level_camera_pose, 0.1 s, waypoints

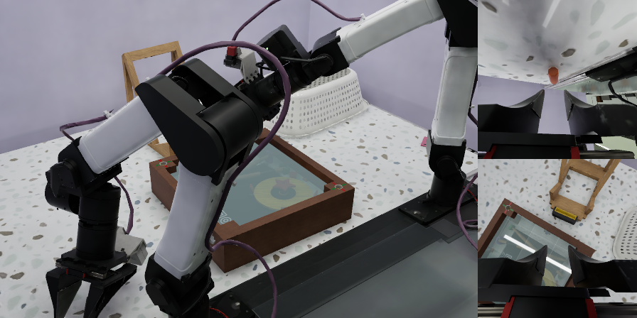R 6 530 1040, -71 61 35, 45 1 89, 48. L -242 606 567, -13 91 -38, 94 0 -33, 44. Camera 654, 0 51 86, 100 0 0
R501632510429561535545501589048 L439651392487591462594500467044

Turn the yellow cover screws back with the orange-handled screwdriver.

R502633510430562536546501589048 L439657392486591462594500467044
